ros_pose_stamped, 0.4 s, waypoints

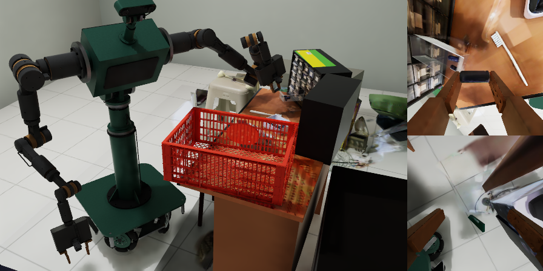R 405 -423 -371, 32 -1 -95, -1 -100 1, 72. L 449 629 128, 14 34 -93, -9 -93 -36, 29. Base. Camera 1588 -660 826, -70 52 -50, 60 80 0
right_pose: {position: {x: 0.4045, y: -0.4235, z: -0.3709}, orientation: {x: 0.987, y: -0.001, z: 0.163, w: 0.007}}
right_gripper: {position: 0.0720}
left_pose: {position: {x: 0.4486, y: 0.6290, z: 0.1284}, orientation: {x: -0.980, y: 0.059, z: -0.059, w: 0.178}}
left_gripper: {position: 0.0290}
base: {forward: 0.0000, left: 0.0000, turn_left: 0.000}

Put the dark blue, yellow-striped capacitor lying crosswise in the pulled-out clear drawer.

right_pose: {position: {x: 0.4048, y: -0.4233, z: -0.3709}, orientation: {x: 0.987, y: -0.002, z: 0.163, w: 0.007}}
left_pose: {position: {x: 0.4383, y: 0.6362, z: 0.1319}, orientation: {x: -0.979, y: 0.060, z: -0.061, w: 0.187}}
left_gripper: {position: 0.0250}
base: {forward: 0.0000, left: 0.0000, turn_left: 0.001}
